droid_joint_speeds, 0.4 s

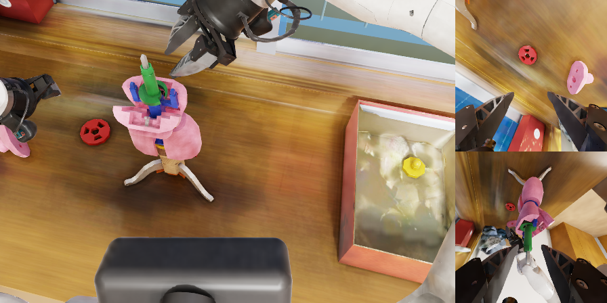R joints 31 -65 -27 -75 -103 -14 -66, 432 69 372, -17 68 -71, -96 -26 -2, 45. L joints -53 -37 86 -100 19 -9 -15, 503 365 161, 55 -5 -84, -40 86 -31, 66. Camera 0 -25 854, 49 2 -87, 2 -100 -1

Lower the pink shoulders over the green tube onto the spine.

[0.00, 0.00, 0.00, 0.00, 0.00, 0.00, 0.00, 0.44, 0.09, 0.05, 0.03, -0.01, 0.02, 0.19, -0.01, 0.20]
